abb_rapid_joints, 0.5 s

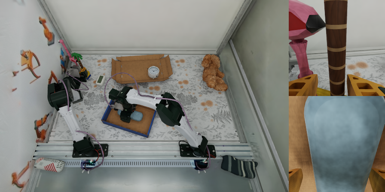R joints 63 135 114 -69 1 -11, 219 88 28, 0 -3 -100, 95 -30 1, 78. L joints 19 130 57 76 28 2, 528 431 99, 99 -11 4, -11 -99 -2, 34. Camera -179 -1 946, 50 0 -87, 0 -100 0
T_ROB_R: MoveAbsJ [62.8,135.4,113.6,-69.3,0.6,-11.2], vmax, fine, tool0;
T_ROB_R: g_MoveTo 78.0;
T_ROB_L: MoveAbsJ [19.1,130.4,56.5,75.8,27.8,1.6], vmax, fine, tool0;
T_ROB_L: g_MoveTo 34.0;

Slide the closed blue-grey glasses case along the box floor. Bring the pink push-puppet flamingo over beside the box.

T_ROB_R: MoveAbsJ [61.9,135.9,113.2,-67.0,0.6,-10.6], vmax, fine, tool0;
T_ROB_R: g_MoveTo 77.6;
T_ROB_L: MoveAbsJ [18.1,131.3,57.2,72.9,27.4,2.0], vmax, fine, tool0;
T_ROB_L: g_MoveTo 33.8;
